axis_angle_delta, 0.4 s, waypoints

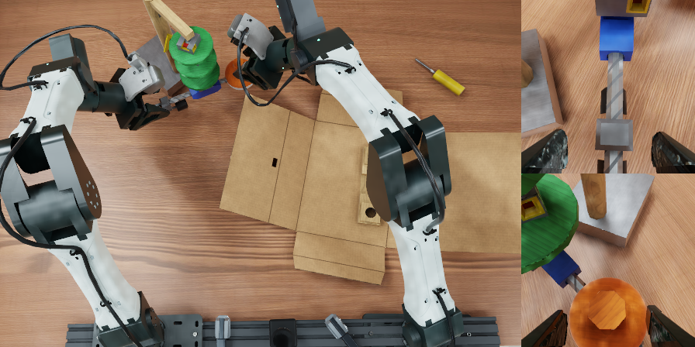R 513 69 116, 28 71 -65, 93 -37 -1, 52. L 452 246 81, 28 -65 -71, -92 -39 -1, 47. Camera 20 2 890, 32 4 -95, -1 -100 -5

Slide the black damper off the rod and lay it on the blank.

right position: 0.5 1.0 -0.9; rotation: -0.40 -0.44 -0.81 1.2; gripper: 5.1
left position: 0.1 -1.0 -1.0; rotation: 0.01 0.91 -0.42 1.0; gripper: 4.7
